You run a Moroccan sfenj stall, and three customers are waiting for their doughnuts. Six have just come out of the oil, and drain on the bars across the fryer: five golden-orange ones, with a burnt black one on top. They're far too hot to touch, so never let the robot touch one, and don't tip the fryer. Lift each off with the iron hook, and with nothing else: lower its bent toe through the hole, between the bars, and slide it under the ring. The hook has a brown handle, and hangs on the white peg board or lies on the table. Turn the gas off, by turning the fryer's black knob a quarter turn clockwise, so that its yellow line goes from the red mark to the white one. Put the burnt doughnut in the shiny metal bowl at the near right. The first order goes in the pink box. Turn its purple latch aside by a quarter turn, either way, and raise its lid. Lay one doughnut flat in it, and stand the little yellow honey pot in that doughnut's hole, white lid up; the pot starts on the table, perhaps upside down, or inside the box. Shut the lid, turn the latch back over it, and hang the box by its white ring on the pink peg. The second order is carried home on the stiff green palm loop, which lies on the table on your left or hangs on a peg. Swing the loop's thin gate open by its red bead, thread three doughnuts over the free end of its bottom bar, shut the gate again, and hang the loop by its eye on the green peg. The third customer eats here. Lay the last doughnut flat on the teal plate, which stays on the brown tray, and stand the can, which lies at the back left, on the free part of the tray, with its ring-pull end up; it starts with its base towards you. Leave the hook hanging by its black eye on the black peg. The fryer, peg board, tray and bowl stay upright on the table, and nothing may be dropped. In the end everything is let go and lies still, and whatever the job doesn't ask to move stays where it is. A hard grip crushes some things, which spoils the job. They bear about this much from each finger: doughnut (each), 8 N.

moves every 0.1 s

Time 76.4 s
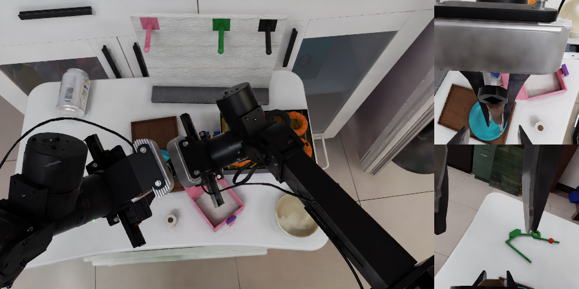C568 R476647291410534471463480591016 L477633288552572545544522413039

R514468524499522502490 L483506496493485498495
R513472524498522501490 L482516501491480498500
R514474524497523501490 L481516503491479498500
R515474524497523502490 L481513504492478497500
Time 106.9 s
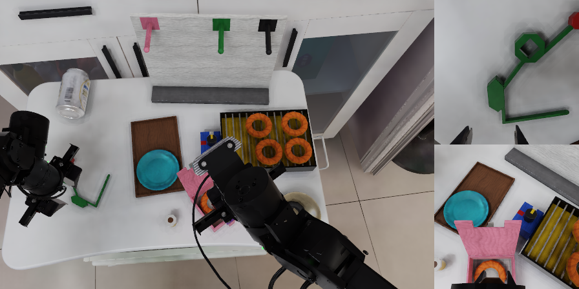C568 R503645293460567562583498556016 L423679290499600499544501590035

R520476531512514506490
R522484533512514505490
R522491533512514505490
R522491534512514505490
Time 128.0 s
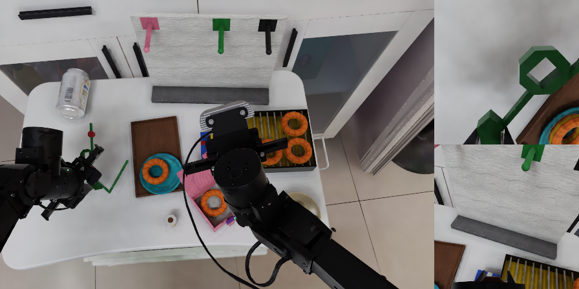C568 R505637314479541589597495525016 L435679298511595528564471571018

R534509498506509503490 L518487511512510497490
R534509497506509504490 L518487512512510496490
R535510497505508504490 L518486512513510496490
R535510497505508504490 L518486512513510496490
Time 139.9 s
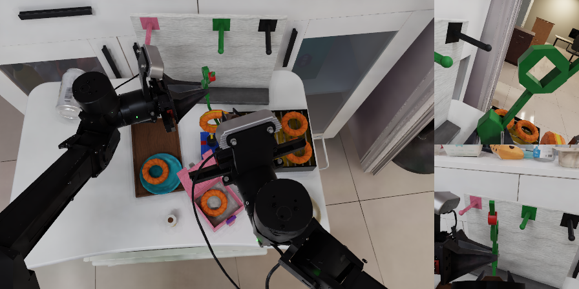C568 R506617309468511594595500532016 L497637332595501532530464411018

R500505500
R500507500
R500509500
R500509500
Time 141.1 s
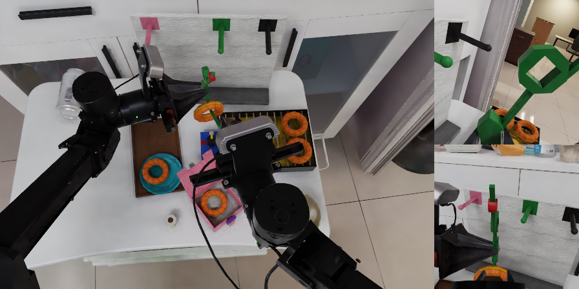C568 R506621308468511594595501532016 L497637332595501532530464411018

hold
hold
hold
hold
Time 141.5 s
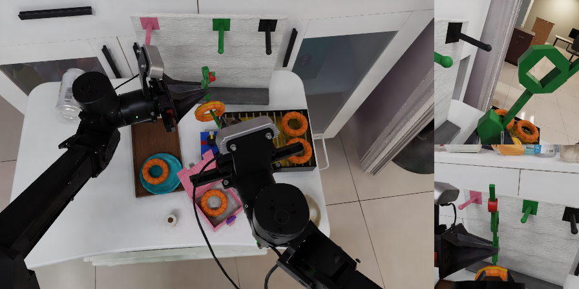C568 R506621308468511594595501532016 L497637332595501532530464411018

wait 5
R503500491
R506501483
R512498481
R516497484
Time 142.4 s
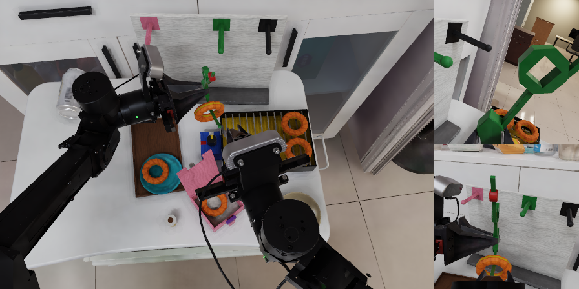C568 R509621303468510594595501533016 L497637332595501532530464411018

R520499489
R522501493
R526510500497504499490
R529519506495506498490
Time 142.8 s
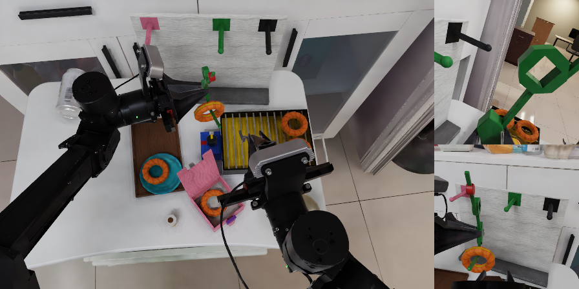C568 R518623302471511595596501529016 L497637332595501532530464411018

R530524508494507498490
R530524508495507499490
R529522508495507499490
R529521509495506500490
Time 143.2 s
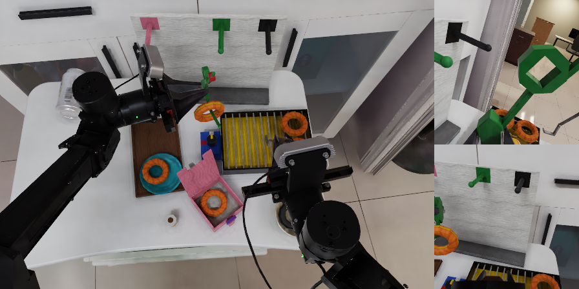C568 R530632305481519596598501520016 L497637332595501532530464411018

R529521508496506500490
R529522508495507499490
R526519508496506500490
R517512505497504500490
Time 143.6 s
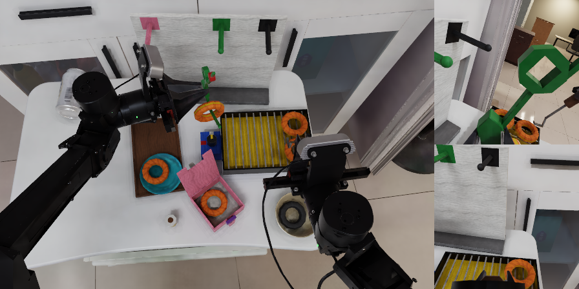C568 R540640308489524596599501511016 L497637332595501532530464411018

R512513503498503500490
R509513503498502500490
R510514503498503500490
R507510503
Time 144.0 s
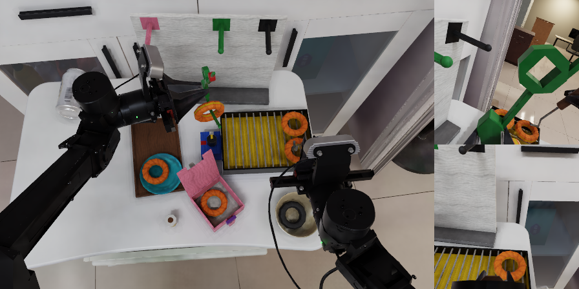C568 R544644309492526596600501508016 L497637332595501532530464411018

R506508503499502500490
R505507502
R505507502
R505507502499502500490
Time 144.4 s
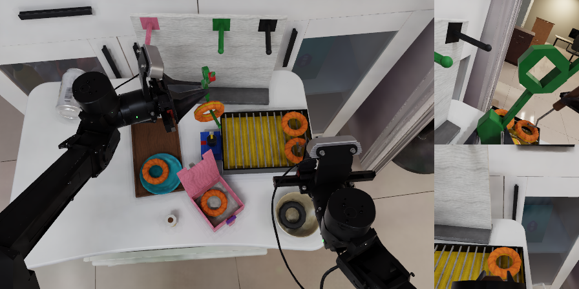C568 R546647310494528596600501506016 L497637332595501532530464411018

R504506502
R504505501
R503503501
R502501501
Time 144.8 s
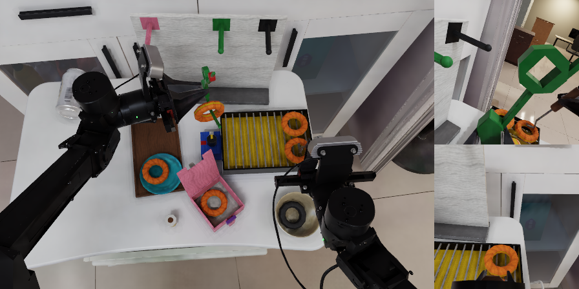C568 R547649310495528596600501505016 L497637332595501532530464411018

hold
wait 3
R500505500
R500510500
R500518500
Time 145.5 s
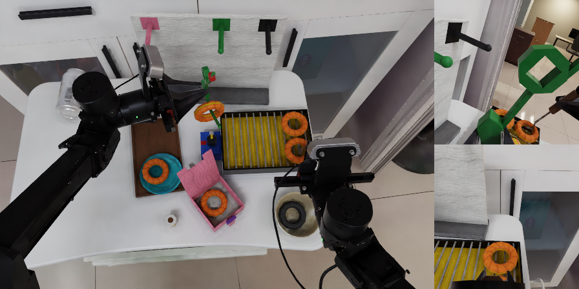C568 R547651310495528596600501505016 L497637332595501532530464411018

R500522501
R500516502
R499507503
R499500508
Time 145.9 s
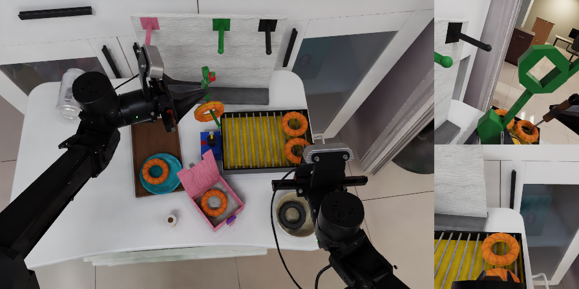C568 R547658311495529596600501505016 L497637332595501532530464411018

R500500512
R499498515
R498496515
R499490510
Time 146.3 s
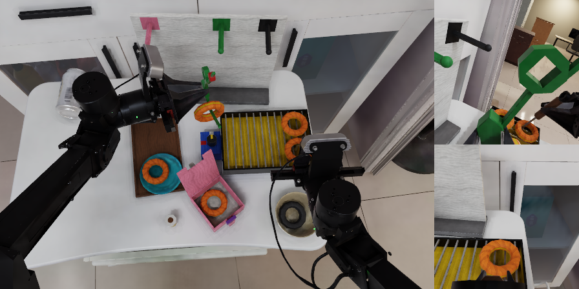C568 R547658316495529596600501505016 L497637332595501532530464411018

R500484505
R500475492507500500490
R501470481514500500490
R501471477515500500490
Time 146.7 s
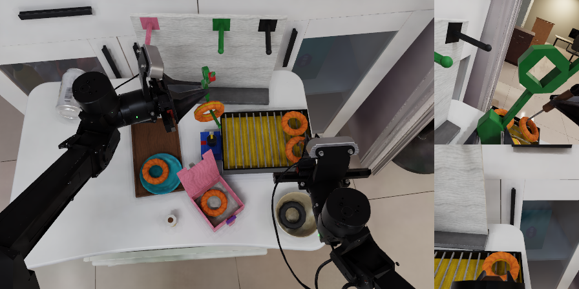C568 R547652313494521598600502505016 L497637332595501532530464411018

R502473478513501500490
R502475479511501500490
R503477479510501499490
R502484487506501499490
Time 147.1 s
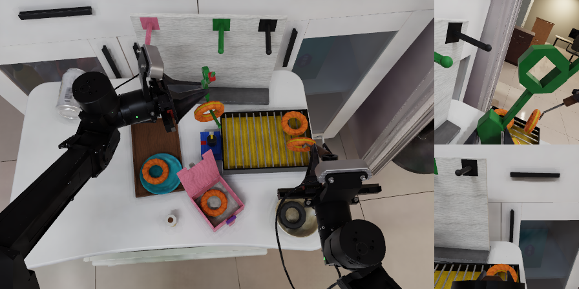C568 R548642305494506600600502506016 L497637332595501532530464411018

R501492495503501499490
R501498499
hold
hold
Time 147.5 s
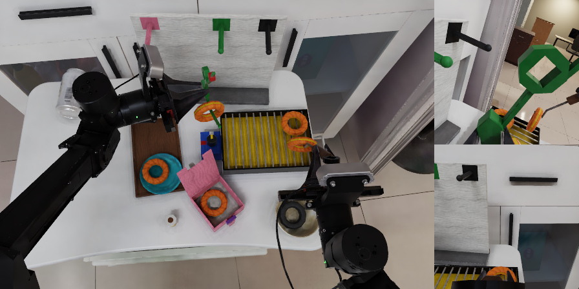C568 R548641304495505600600501505016 L497637332595501532530464411018

hold
hold
hold
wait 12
R492493498500499500490
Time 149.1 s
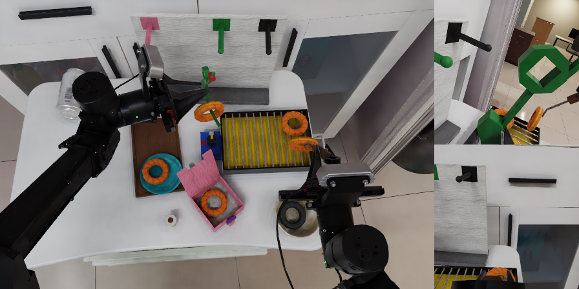C568 R548641304495504600600501505016 L497637332595501532530464411018

R484486495500497500490
R471475491499494500490
R464468489498493500490
R460466488497492499490
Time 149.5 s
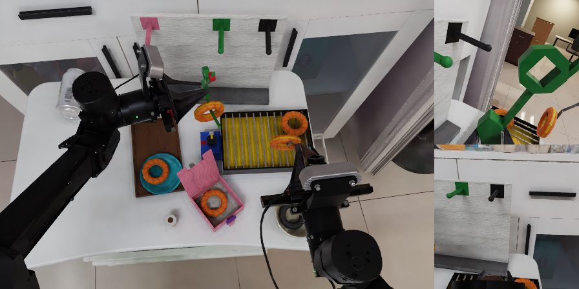C568 R538631301488503599599501512016 L497637332595501532530464411018

R461468488497492499490
R460470487497492499490
R460471488497492499490
R460470489497493499490
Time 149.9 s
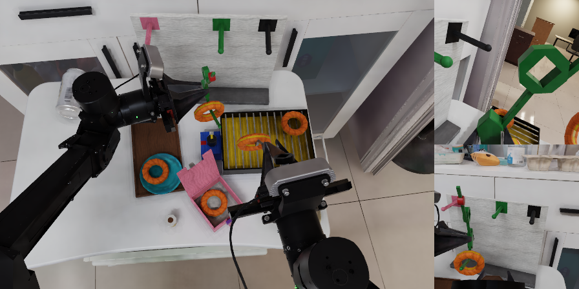C568 R519615295475505597597501525016 L497637332595501532530464411018

R460469490497493499490
R473482497497495498490
R487496503498498498490
R494502506
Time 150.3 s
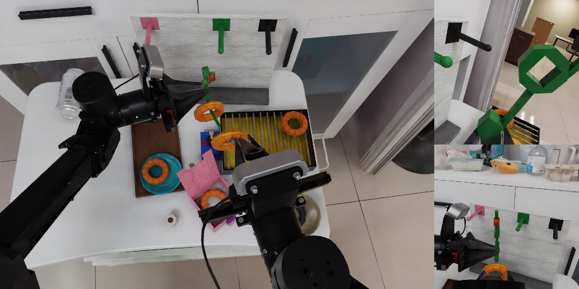C568 R510608294470507595595500530016 L497637332595501532530464411018

R494500506
R495497506499499500490
R494498506
R495499504
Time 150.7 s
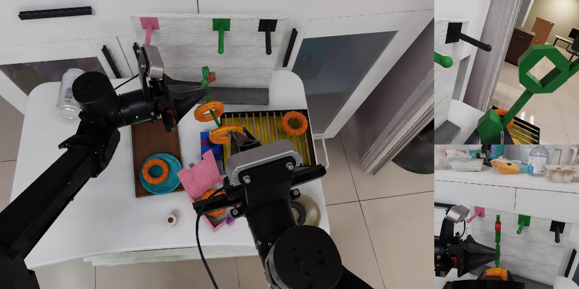C568 R509607296470507595595500530016 L497637332595501532530464411018

R497501502
hold
hold
hold
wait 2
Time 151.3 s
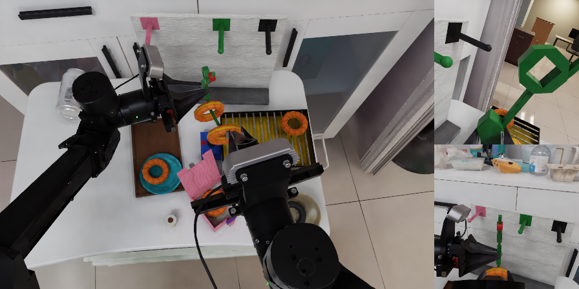C568 R508608296470508595595500530016 L497637332595501532530464411018

hold
hold
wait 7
R498504509
R496507518500499500490
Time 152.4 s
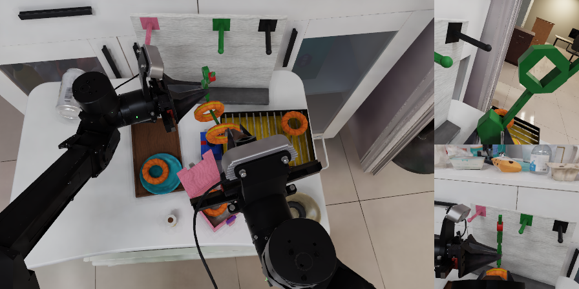C568 R508609298470508595595500531016 L497637332595501532530464411018

R495509522
R494508522
R496505516
R498504510500499500490
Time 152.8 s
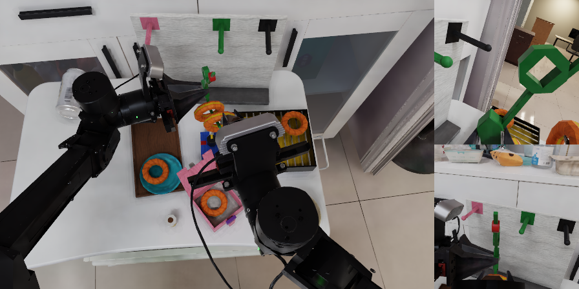C568 R506613306469510595595500531016 L497637332595501532530464411018

R500503507499500500490
R500504507
R500510505
R500511502
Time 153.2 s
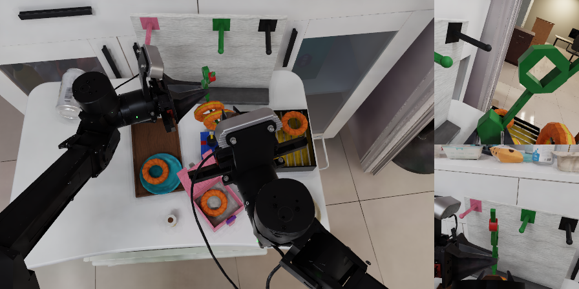C568 R506616308469511594595500531016 L497637332595501532530464411018

R500510500
R500506500
R500505500
R500507500
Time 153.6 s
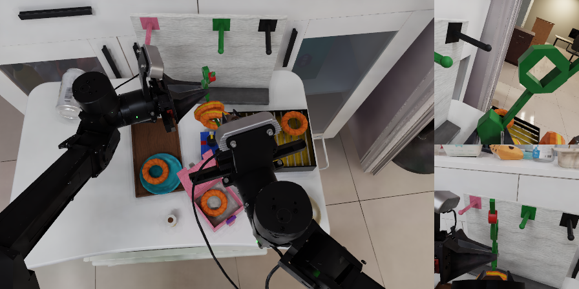C568 R506618308469511594595500531016 L497637332595501532530464411018

R500509500
R501509501
R501506500
R500503500
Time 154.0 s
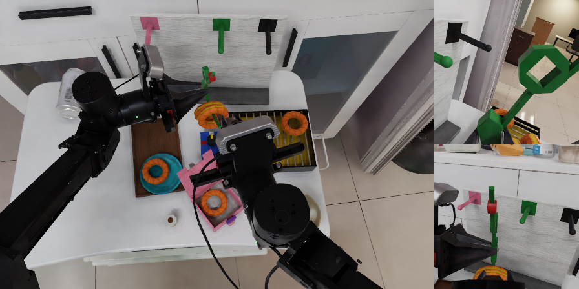C568 R506621308469511594595500531016 L497637332595501532530464411018

hold
hold
hold
hold
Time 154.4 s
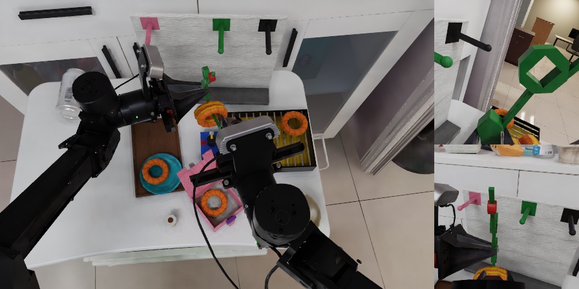C568 R506621308469510594595500531016 L497637332595501532530464411018

hold
hold
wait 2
R503501491499500500490
R506501483
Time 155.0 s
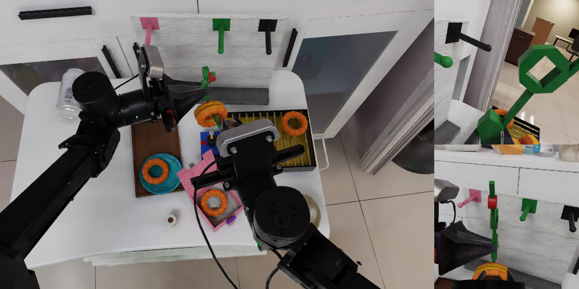C568 R507622307468511594595500532016 L497637332595501532530464411018

R511500480
R516499483
R520500489
R523500493
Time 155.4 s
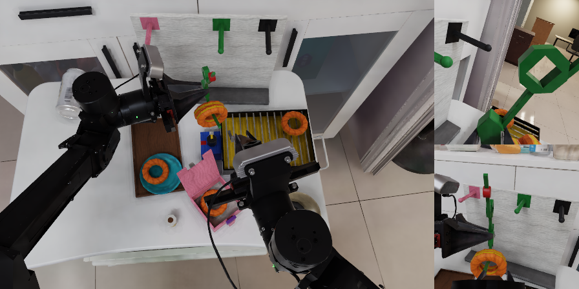C568 R511621301468511594595501532016 L497637332595501532530464411018

R525507505498502499490
R525515515496504498490
R522519518496505498490
R521520518496505499490
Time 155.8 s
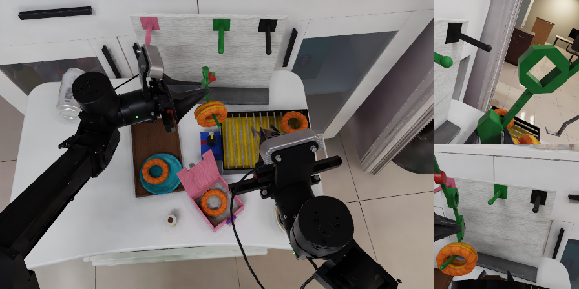C568 R522626306475515596597500526016 L497637332595501532530464411018

R522520520496505499490
R521516518496505500490
R522516519496505500490
R523518520496505500490
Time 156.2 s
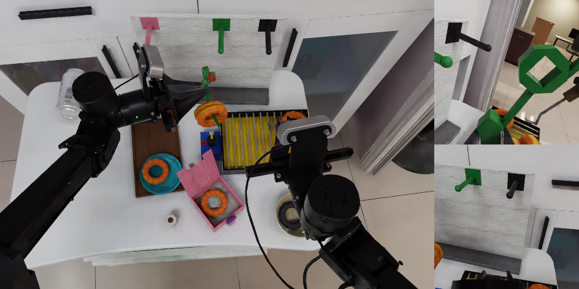C568 R531633314482520596598501519016 L497637332595501532530464411018

R521518518497505500490
R521517518497505500490
R520515519497505500490
R520514518497505499490
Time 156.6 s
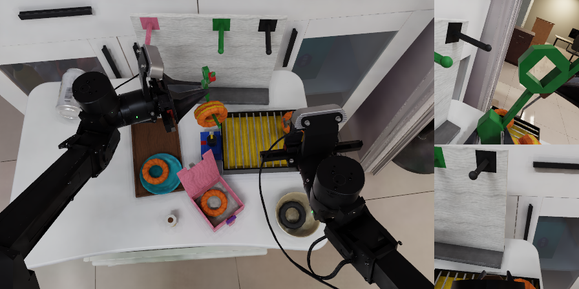C568 R540641321489525596599500511016 L497637332595501532530464411018

R512507511499503500490
R508505508500502500490
R507506508500502501490
R507509507
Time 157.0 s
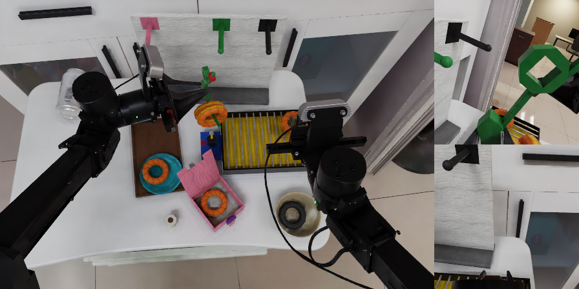C568 R543644324492527596600500508016 L497637332595501532530464411018

R506508505499502500490
R504506504
R504506504
R504505504500501500490
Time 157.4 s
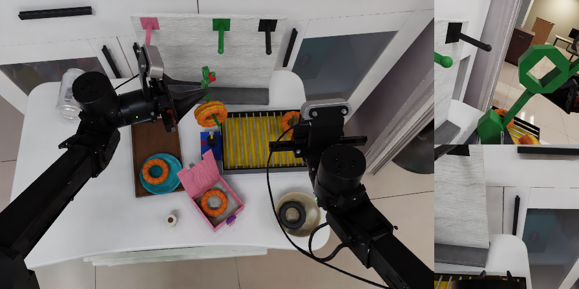C568 R545647326493527596600500507016 L497637332595501532530464411018

R504505503499501500490
R504505503
R503504502
R501502501
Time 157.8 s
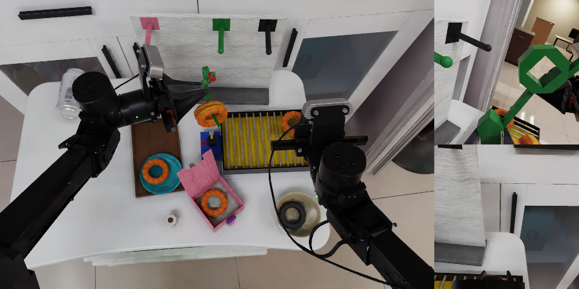C568 R546649327494528596600500506016 L497637332595501532530464411018

hold
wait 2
R501505501
R501510501500501500490
R501518501
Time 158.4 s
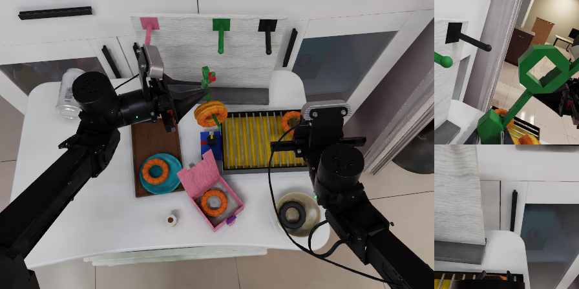C568 R546652327494529596600500506016 L497637332595501532530464411018

R501522501
R501517502
R501508503
R501500508
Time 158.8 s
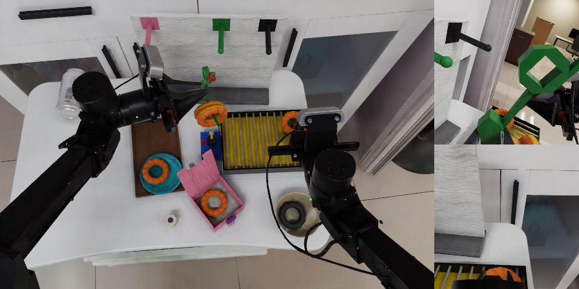C568 R546658328494529596600500506016 L497637332595501532530464411018

R501499512
R500498515
R499497515
R499492509
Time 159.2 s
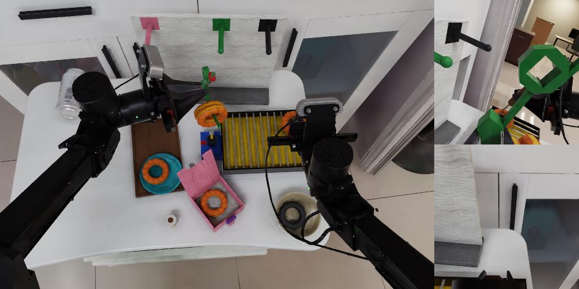C568 R546658333495528596600501505016 L497637332595501532530464411018

R500486504
R500477491507500500490
R501469481514500500490
R501468477516501500490
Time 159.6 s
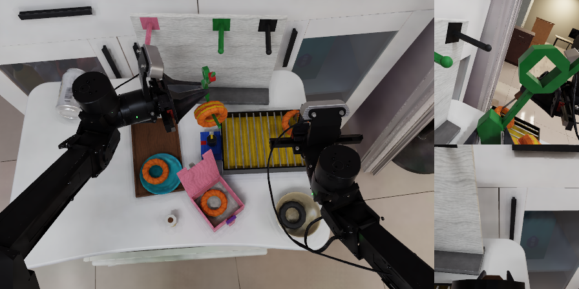C568 R547651329495520598600501505016 L497637332595501532530464411018

R501470478513501500490
R502473479511501500490
R503475479511501500490
R502484487507501500490
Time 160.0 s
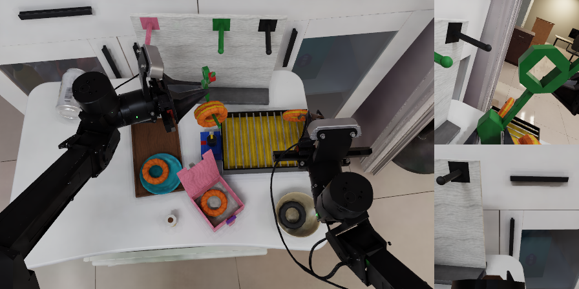C568 R547642322495506600600501505016 L497637332595501532530464411018

R501491495503501499490
R501497498
R501498499
R501498499
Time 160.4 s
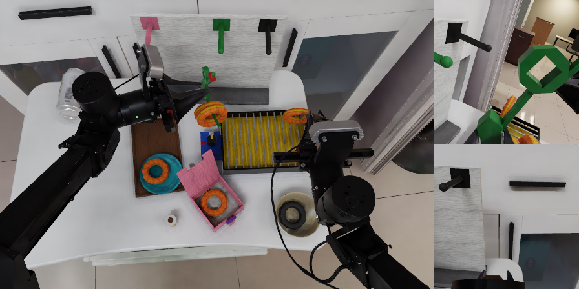C568 R547641321495505600600501505016 L497637332595501532530464411018

R501498499
R501498499
hold
hold
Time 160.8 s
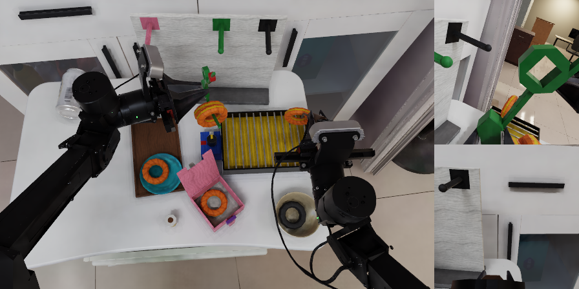C568 R547641321495505600600500505016 L497637332595501532530464411018

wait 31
R495495492500498500490
R491490483500497500490
R487485475500496500490
R487486472498496500490
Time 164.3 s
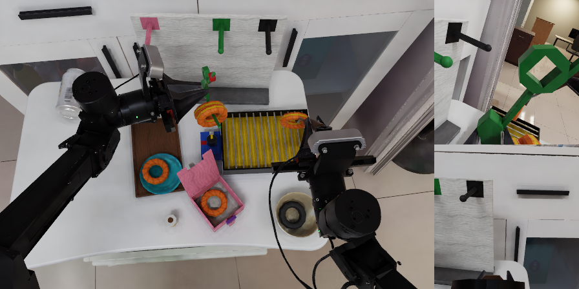C568 R543635314491503600600501509016 L497637332595501532530464411018

R487488473498496499490
R484486468497495499490
R480482462497494499490
R473476465497493499490
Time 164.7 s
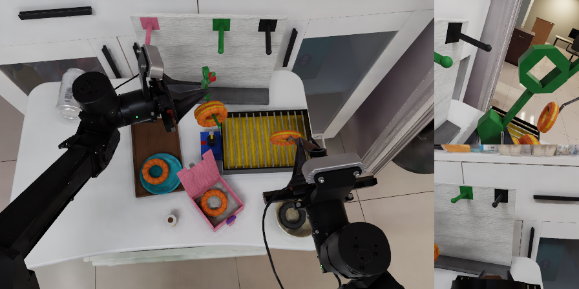C568 R536626300483505598599501517016 L497637332595501532530464411018

R469473472498494499490
R463475482498494499490
R459475489497494499490
R456475495497494499490
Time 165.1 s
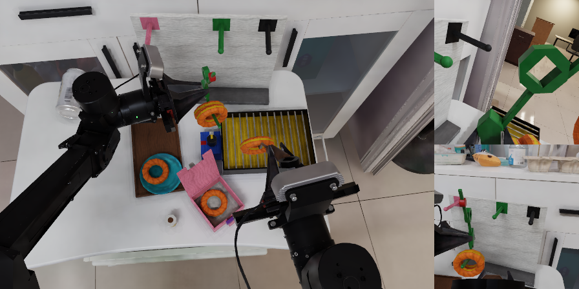C568 R520613293474505596596501526016 L497637332595501532530464411018

R455475497497494499490
R471487502498497499490
R486498505
R494503507
